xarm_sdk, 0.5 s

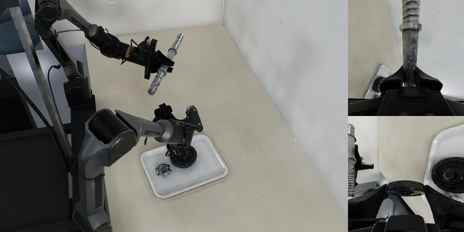R 264 -1 133, -4 74 -67, 17 -66 -74, 94. L 326 196 224, 85 -49 -20, 19 -6 98, 22. Camera 98 -745 994, 17 66 -73, 97 -25 0
right.set_servo_cartesian([263.9, -1.3, 133.1, -132.3, -5.6, 8.1])
right.set_gripper_position(800)
left.set_servo_cartesian([325.7, 195.6, 223.9, 101.4, 2.2, 60.8])
left.set_gripper_position(190)

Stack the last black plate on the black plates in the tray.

right.set_servo_cartesian([291.5, -27.5, 119.6, -136.7, 8.9, -12.7])
right.set_gripper_position(451)
left.set_servo_cartesian([323.3, 200.4, 198.6, 114.4, -48.8, 43.4])
left.set_gripper_position(0)
